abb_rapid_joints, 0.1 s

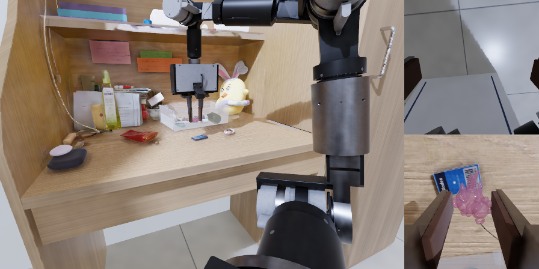R joints 80 83 -86 -74 -7 -96 40, 411 -567 76, 0 0 -100, 62 78 0, 26. L joints -5 101 -61 -111 -132 142 -12, 328 266 -100, 0 6 -100, -71 70 4, 74. Torso joints 68. Base. Head -62 17. Camera 92 -40 215, 46 -83 -31, -87 -49 -1
T_ROB_R: MoveAbsJ [79.9,83.4,-86.1,-74.1,-6.9,-96.2,40.4], vmax, fine, tool0;
T_ROB_R: g_MoveTo 26.1;
T_ROB_L: MoveAbsJ [-5.3,100.9,-60.7,-111.2,-132.1,142.3,-11.8], vmax, fine, tool0;
T_ROB_L: g_MoveTo 74.0;
Set_torso [68.1];
Set_base [0.0,0.0,0.0];
Set_head [-61.9,17.1];

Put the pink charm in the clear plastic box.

T_ROB_R: MoveAbsJ [79.7,84.4,-87.0,-72.1,-6.1,-97.7,43.2], vmax, fine, tool0;
T_ROB_R: g_MoveTo 19.2;
Set_base [-0.1,0.0,0.0];
Set_head [-61.8,17.1];
